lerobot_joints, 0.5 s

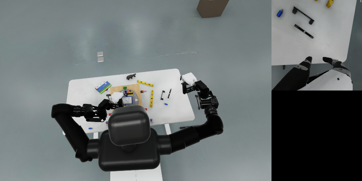R joints 53 -69 23 68 -95 3 21, 488 -446 173, 28 23 -93, 94 15 32, 25, tips -3 143 197, -3 171 212, -19 118 166, -41 123 160, -62 131 156. L joints -103 36 24 -122 52 29 40, 367 19 156, 4 -58 -81, 95 -22 20, 61, tips 13 106 204, 13 183 214, 27 115 170, 49 119 164, 70 124 158. Camera -108 -35 1151, 49 -3 -87, -8 -100 -1
{"right_j1.pos": 53.4, "right_j2.pos": -68.9, "right_j3.pos": 23.2, "right_j4.pos": 67.6, "right_j5.pos": -95.0, "right_j6.pos": 3.1, "right_j7.pos": 21.0, "right_grip.pos": 27, "right_thumb_x.pos": -3.3, "right_thumb_y.pos": 143.4, "right_thumb_z.pos": 197.4, "right_index_x.pos": -2.8, "right_index_y.pos": 171.2, "right_index_z.pos": 211.6, "right_middle_x.pos": -19.5, "right_middle_y.pos": 118.0, "right_middle_z.pos": 166.2, "right_ring_x.pos": -41.2, "right_ring_y.pos": 123.4, "right_ring_z.pos": 160.2, "right_little_x.pos": -62.4, "right_little_y.pos": 131.0, "right_little_z.pos": 156.1, "left_j1.pos": -103.5, "left_j2.pos": 36.2, "left_j3.pos": 24.1, "left_j4.pos": -122.3, "left_j5.pos": 51.7, "left_j6.pos": 28.9, "left_j7.pos": 40.3, "left_grip.pos": 64, "left_thumb_x.pos": 12.6, "left_thumb_y.pos": 105.7, "left_thumb_z.pos": 204.1, "left_index_x.pos": 12.5, "left_index_y.pos": 183.5, "left_index_z.pos": 213.8, "left_middle_x.pos": 26.8, "left_middle_y.pos": 115.4, "left_middle_z.pos": 169.8, "left_ring_x.pos": 48.8, "left_ring_y.pos": 119.4, "left_ring_z.pos": 163.8, "left_little_x.pos": 70.2, "left_little_y.pos": 124.5, "left_little_z.pos": 157.8}

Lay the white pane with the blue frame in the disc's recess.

{"right_j1.pos": 53.4, "right_j2.pos": -68.9, "right_j3.pos": 23.2, "right_j4.pos": 67.6, "right_j5.pos": -95.0, "right_j6.pos": 3.1, "right_j7.pos": 21.0, "right_grip.pos": 31, "right_thumb_x.pos": -3.3, "right_thumb_y.pos": 143.4, "right_thumb_z.pos": 197.4, "right_index_x.pos": -2.8, "right_index_y.pos": 171.0, "right_index_z.pos": 211.6, "right_middle_x.pos": -19.5, "right_middle_y.pos": 118.0, "right_middle_z.pos": 166.1, "right_ring_x.pos": -41.2, "right_ring_y.pos": 123.4, "right_ring_z.pos": 160.2, "right_little_x.pos": -62.4, "right_little_y.pos": 131.0, "right_little_z.pos": 156.1, "left_j1.pos": -102.4, "left_j2.pos": 32.0, "left_j3.pos": 28.4, "left_j4.pos": -122.0, "left_j5.pos": 55.8, "left_j6.pos": 36.5, "left_j7.pos": 43.1, "left_grip.pos": 18, "left_thumb_x.pos": 12.6, "left_thumb_y.pos": 105.7, "left_thumb_z.pos": 204.1, "left_index_x.pos": 12.5, "left_index_y.pos": 183.4, "left_index_z.pos": 213.8, "left_middle_x.pos": 26.8, "left_middle_y.pos": 115.4, "left_middle_z.pos": 169.8, "left_ring_x.pos": 48.7, "left_ring_y.pos": 119.4, "left_ring_z.pos": 163.7, "left_little_x.pos": 70.2, "left_little_y.pos": 124.5, "left_little_z.pos": 157.8}
